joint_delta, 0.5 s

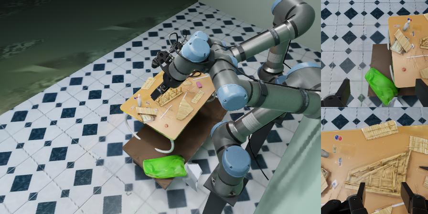R joints -40 -98 -106 -47 69 46, 552 2 217, 46 0 -89, -1 -100 0, 52. L joints -46 -53 -111 -85 70 40, 371 357 416, 48 -1 -88, 0 -100 1, 88. Camera -68 903 1073, 43 -54 -73, -78 -63 0

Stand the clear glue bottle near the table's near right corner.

R529296675512498531499
